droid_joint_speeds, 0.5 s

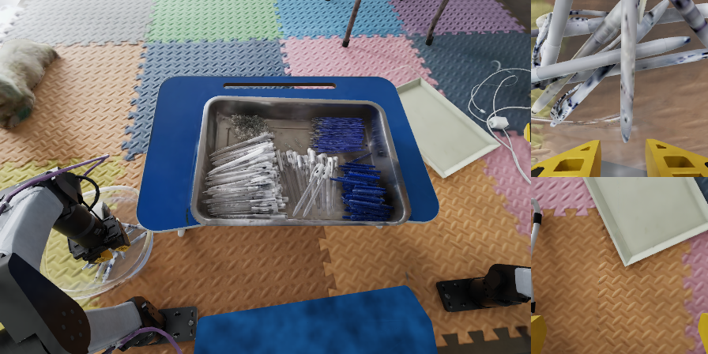R joints -12 77 99 -84 -6 -10, 273 -439 91, 47 2 -88, 1 -100 -1, 93. L joints 27 86 53 -70 0 -1, 169 483 -164, -19 -10 -98, 47 -88 0, 24. Camera 20 170 474, 45 -8 -89, -9 -99 5

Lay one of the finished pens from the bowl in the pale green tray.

[0.00, 0.00, 0.00, 0.00, 0.00, 0.00, 0.00, 0.00, 0.00, -0.02, 0.03, 0.01, 0.01, 0.76]
